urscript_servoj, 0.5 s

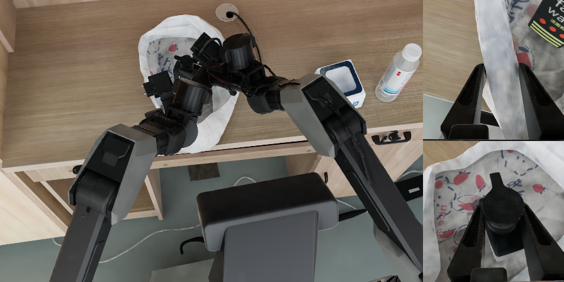R joints 25 153 -106 -27 17 -12, 567 -13 131, 65 64 -41, 70 -71 -1, 29. L joints -38 147 -100 1 36 -34, 482 52 103, 71 11 -70, 16 -99 1, 32. Camera -46 64 1083, 40 -9 -91, -21 -98 0
servoj([0.4436, 2.6634, -1.8521, -0.4669, 0.2881, -0.2126]) # right
rq_move(185) # right
servoj([-0.6680, 2.5577, -1.7410, 0.0200, 0.6257, -0.5878]) # left
rq_move(177) # left

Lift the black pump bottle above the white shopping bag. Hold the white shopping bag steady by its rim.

servoj([0.4374, 2.7009, -1.8485, -0.4980, 0.2964, -0.2140]) # right
rq_move(255) # right
servoj([-0.6679, 2.5578, -1.7381, 0.0269, 0.6257, -0.5877]) # left
rq_move(255) # left
